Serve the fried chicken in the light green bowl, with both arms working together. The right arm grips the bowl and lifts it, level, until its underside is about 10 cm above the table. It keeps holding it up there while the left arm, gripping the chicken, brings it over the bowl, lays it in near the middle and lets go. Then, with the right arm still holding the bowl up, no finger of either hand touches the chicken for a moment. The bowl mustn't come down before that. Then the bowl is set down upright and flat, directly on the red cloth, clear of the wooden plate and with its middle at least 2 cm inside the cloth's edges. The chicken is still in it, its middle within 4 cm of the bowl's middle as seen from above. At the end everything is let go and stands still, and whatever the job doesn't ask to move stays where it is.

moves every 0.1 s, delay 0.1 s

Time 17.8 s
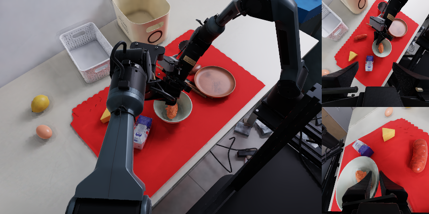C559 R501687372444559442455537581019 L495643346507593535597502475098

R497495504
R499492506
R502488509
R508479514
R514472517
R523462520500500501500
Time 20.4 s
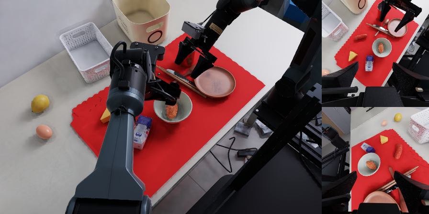C559 R519665385441562448459532585098 L495643346507593535597502475098

hold
hold
hold
hold
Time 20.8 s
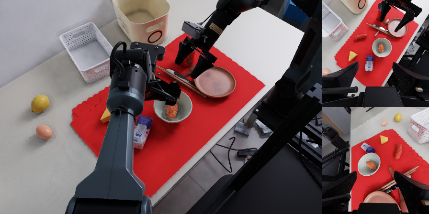C559 R519665385441562448459532585098 L495643346507593535597502475098

hold
hold
hold
hold
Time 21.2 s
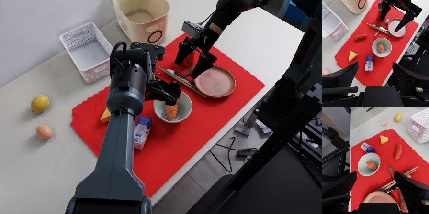C559 R519665385441562448459532585098 L495643346507593535597502475098

done
